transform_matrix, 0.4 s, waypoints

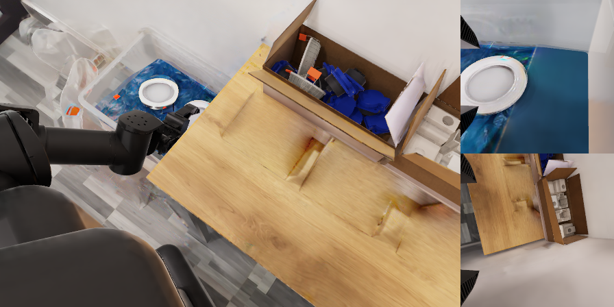R 264 -229 447, 57 9 -81, 15 -99 0, 94. L 331 457 -297, 57 31 -76, -68 -35 -65, 69. Camera 167 -4 674, 20 30 -93, 83 -55 0
right matrix: 0.805 0.150 0.574 0.264 0.123 -0.989 0.085 -0.229 0.581 0.002 -0.814 0.447; gripper: 0.094
left matrix: 0.471 -0.677 0.566 0.331 -0.882 -0.355 0.310 0.457 -0.009 -0.645 -0.764 -0.297; gripper: 0.069

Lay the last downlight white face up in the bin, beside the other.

left matrix: 0.469 -0.679 0.564 0.297 -0.883 -0.359 0.302 0.487 -0.003 -0.640 -0.769 -0.224; gripper: 0.068
